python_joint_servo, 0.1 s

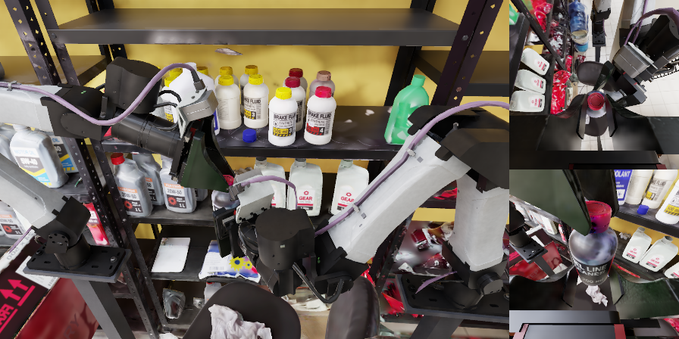R joints 107 109 53 52 71 3, 26 50 43, 80 60 -3, 60 -80 3, 51. L joints -81 59 49 -11 9 4, 29 53 136, -2 -94 -35, -100 2 -1, 32. Camera -381 -48 460, 80 10 -59, 12 -99 -1
right.servo_j([1.872, 1.908, 0.920, 0.907, 1.231, 0.049])
right.gripper.move(0.051)
left.servo_j([-1.415, 1.026, 0.853, -0.192, 0.165, 0.072])
left.gripper.move(0.032)

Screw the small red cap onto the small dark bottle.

right.servo_j([1.871, 1.896, 0.919, 0.955, 1.248, 0.051])
right.gripper.move(0.011)
left.servo_j([-1.316, 1.062, 0.884, -0.324, 0.462, 0.213])
left.gripper.move(0.027)
